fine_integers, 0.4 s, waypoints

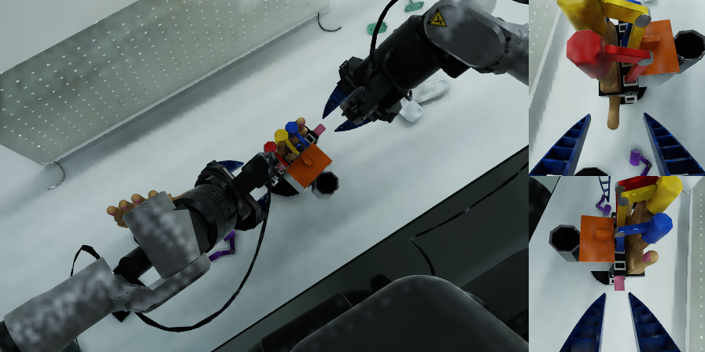R 360 -246 184, 2 59 -81, 95 23 19, 28. L 344 -58 166, 18 -56 -81, -98 -20 -9, 67. Camera 189 9 1055, 17 -10 -98, -53 -85 0
36008,-24592,18414,-16023,-21614,-7300,2841,34436,-5835,16554,20774,-17496,7497,6683

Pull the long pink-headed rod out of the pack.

36250,-24226,18602,-15899,-21617,-7410,2828,34556,-7469,17510,20337,-16263,7906,6836
